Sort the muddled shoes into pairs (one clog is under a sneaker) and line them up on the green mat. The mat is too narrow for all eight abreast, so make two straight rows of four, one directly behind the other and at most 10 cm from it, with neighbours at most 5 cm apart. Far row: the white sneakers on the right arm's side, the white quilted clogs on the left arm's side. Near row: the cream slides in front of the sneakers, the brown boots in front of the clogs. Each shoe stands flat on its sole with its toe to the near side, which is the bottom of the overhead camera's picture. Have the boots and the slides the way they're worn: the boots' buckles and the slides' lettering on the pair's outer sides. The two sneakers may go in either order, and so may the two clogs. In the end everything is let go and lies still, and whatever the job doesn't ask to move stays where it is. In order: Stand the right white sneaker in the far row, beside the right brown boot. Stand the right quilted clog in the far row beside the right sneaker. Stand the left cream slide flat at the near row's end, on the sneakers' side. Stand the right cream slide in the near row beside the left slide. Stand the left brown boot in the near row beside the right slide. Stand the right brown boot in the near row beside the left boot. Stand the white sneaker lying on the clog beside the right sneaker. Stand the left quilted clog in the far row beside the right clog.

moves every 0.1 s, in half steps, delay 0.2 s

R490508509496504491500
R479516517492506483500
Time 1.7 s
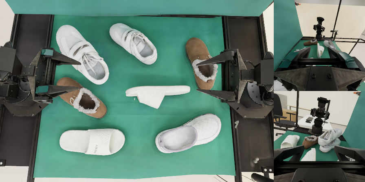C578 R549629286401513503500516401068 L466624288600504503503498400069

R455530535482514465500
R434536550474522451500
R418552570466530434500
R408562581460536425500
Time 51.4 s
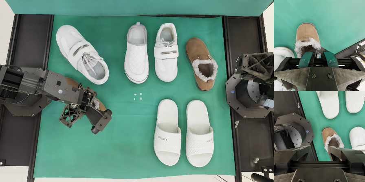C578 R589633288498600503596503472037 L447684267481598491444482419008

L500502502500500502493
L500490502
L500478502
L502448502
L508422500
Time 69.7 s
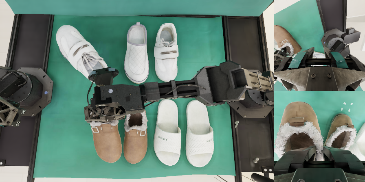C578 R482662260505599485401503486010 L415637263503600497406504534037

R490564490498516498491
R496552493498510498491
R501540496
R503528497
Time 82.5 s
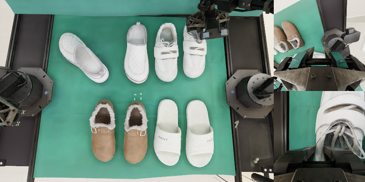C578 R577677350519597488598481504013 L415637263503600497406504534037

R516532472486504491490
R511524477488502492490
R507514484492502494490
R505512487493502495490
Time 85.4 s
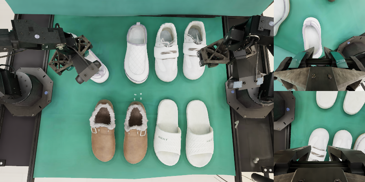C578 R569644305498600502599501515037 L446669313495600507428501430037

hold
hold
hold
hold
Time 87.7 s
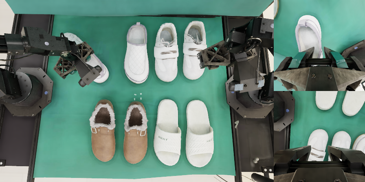C578 R569643304498600503599502515037 L445682314496600507428502431037

L498504498500500500477
L500502500500500500491
L500502500500500500492
L500502500500500500492
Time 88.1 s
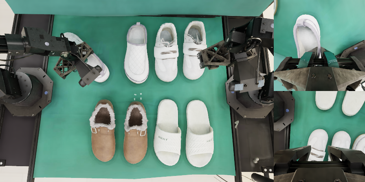C578 R569643304498600503599502515037 L444683314496600507429502430009

L500494500
L500484500
L500462500
L502442502
L511434504
L511438504
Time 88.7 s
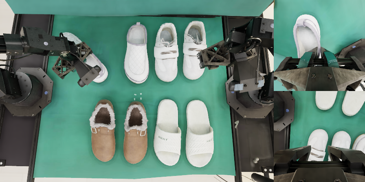C578 R569643304498600503599502515037 L443681314493600507429500430009

L511458504
L511472504
L513482503
L513484503
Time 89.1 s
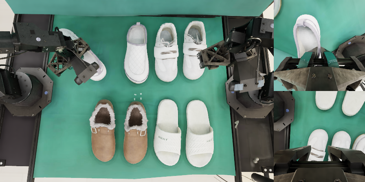C578 R569643304498600503599502515037 L443674314493600507429500429009

L513484503
L511484504
L509488504
L506494501
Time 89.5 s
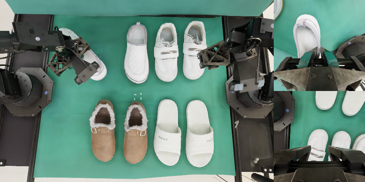C578 R569643304498600503599502515037 L443673314494600507429501429009

L502496502
hold
hold
hold
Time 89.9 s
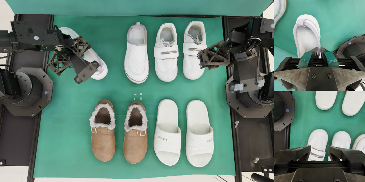C578 R569643304498600503599502515037 L444672314496600507429502430009

hold
L507500505500488500492
L512500509500476498492
L525504519498450498492
L533510527497430497492
L543512537497406495492
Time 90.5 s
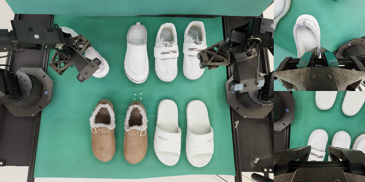C578 R569643304498600503599502515037 L446671315496600507436503423009

L553512543497392495492
L558512548497386495492
L560512548495386495492
L561512550495386495492
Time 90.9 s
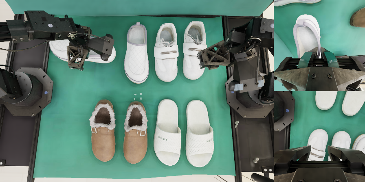C578 R569643304498600503599502515037 L453672320497600505482504402009

L561512550493386497492
L561510550491388498492
L558510548492388500492
L553508545492398500492
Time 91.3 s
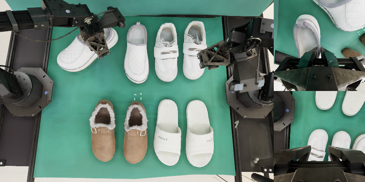C578 R569643304498600503599502515037 L466674330498600500560501420009

L551508542490406500492
L541510534492424500492
L533512529492438502492
L523518521494458501492
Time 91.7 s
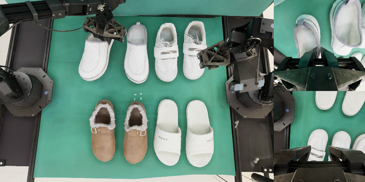C578 R569643304498600503599502515037 L475675338500600495596499472009

L516524515496470501492
L508528508498484500492
L503530505500492500492
L501526504
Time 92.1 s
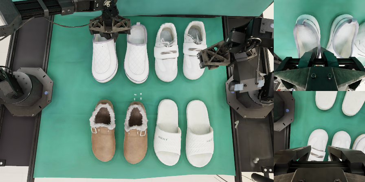C578 R569643304498600503599502515037 L479679341500600492600499497009

L498522500
L496516499
L493510495
L491510496
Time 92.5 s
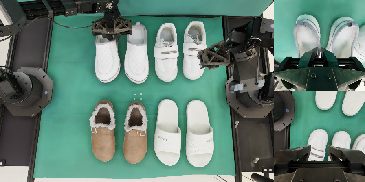C578 R569643304498600503599502515037 L481682342502600492600498499009

L491510496
L491510496
L491510496
L491508496
L493506495
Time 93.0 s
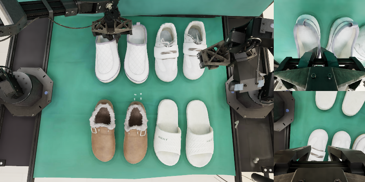C578 R569643304498600503599502515037 L481682342502600492600498499009

L495504497
L495504497
L493504495498500502523
L493504495498500502523
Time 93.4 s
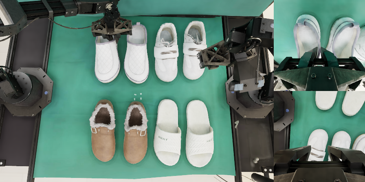C578 R569643304498600503599502515037 L480682342502600492600498500009

L496494499500500502517
L498482502
L501458506
L504438509
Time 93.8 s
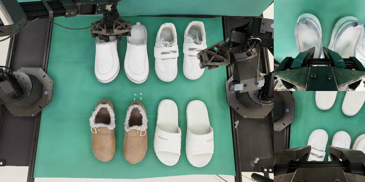C578 R569643304498600503599502515037 L479683341500600491600500500030

L507410513503500493500
L506396515505498493500
L498396509505498493500
L490402502505500493500
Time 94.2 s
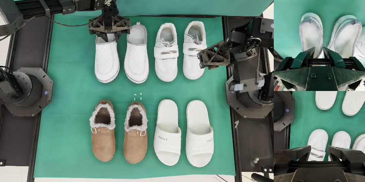C578 R569643304498600503599502515037 L477676341497599489600503500031

L475412489505500493500
L463420482505500493500
L452432472505500495507
L445444467503498495507
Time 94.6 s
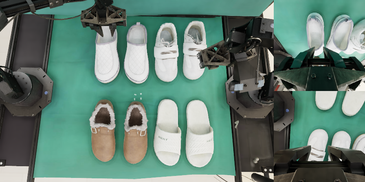C578 R569643304498600503599502515037 L475665340498599490600502500031

L452456472
L462466478
L481478488
L493484497
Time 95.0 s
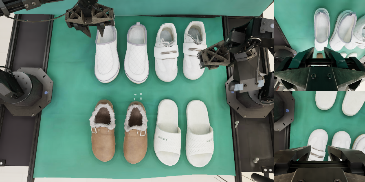C578 R569643304498600503599502515037 L466655335500600491600500500037

L500490500
L500490502
L500490502
L500490502
L502492500
L502494502
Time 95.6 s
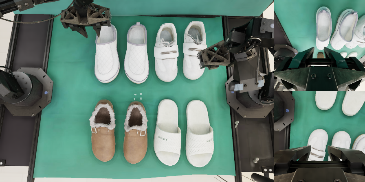C578 R569643304498600503599502515037 L464654334500600491600500500037

hold
hold
hold
hold
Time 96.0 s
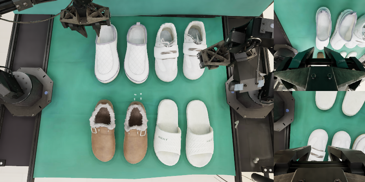C578 R569643304498600503599502515037 L464653334501600491600499501037

hold
hold
hold
hold
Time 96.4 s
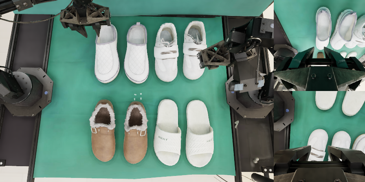C578 R569643304498600503599502515037 L464653334501600491600499501037

hold
hold
hold
hold
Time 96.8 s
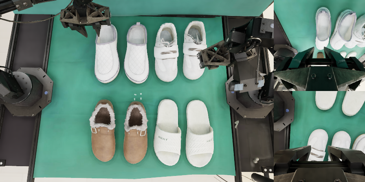C578 R569643304498600503599502515037 L464653334501600491600499501037

hold
hold
hold
hold
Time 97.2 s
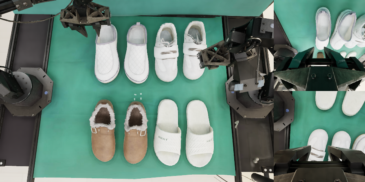C578 R569643304498600503599502515037 L464653334501600491600499501037

done
